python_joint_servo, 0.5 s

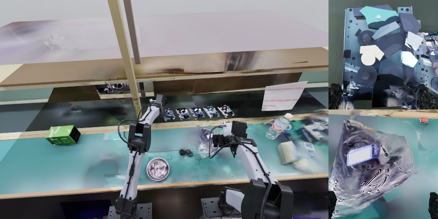R joints -16 67 42 -28 -9 -14, 304 -293 133, 61 -2 -79, 0 -100 3, 93. L joints -18 146 128 -41 -17 -27, 597 87 55, 55 12 -83, 23 -97 1, 78. Camera -118 49 854, 69 -3 -72, -6 -100 -3
right.servo_j([-0.287, 1.172, 0.738, -0.492, -0.156, -0.249])
right.gripper.move(0.093)
left.servo_j([-0.320, 2.547, 2.231, -0.716, -0.290, -0.473])
left.gripper.move(0.078)

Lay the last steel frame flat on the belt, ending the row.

right.servo_j([-0.286, 1.174, 0.737, -0.497, -0.155, -0.247])
right.gripper.move(0.094)
left.servo_j([-0.299, 2.595, 2.349, -0.776, -0.271, -0.438])
left.gripper.move(0.037)
